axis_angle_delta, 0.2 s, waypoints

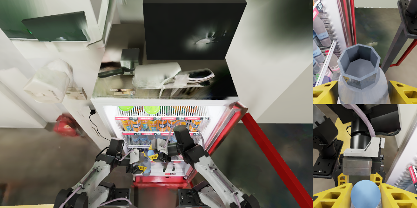R 162 13 670, -2 92 -39, 100 5 6, 29. L 153 53 550, 5 -87 -49, -99 -9 6, 52. Camera -99 -22 1448, 57 1 -82, 1 -100 -1

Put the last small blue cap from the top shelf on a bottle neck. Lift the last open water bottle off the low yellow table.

right position: -0.6 0.1 -1.4; rotation: -0.34 0.94 -0.03 3.2; gripper: 0.0
left position: 0.1 -0.8 2.7; rotation: -0.78 -0.51 -0.37 6.9; gripper: 1.2
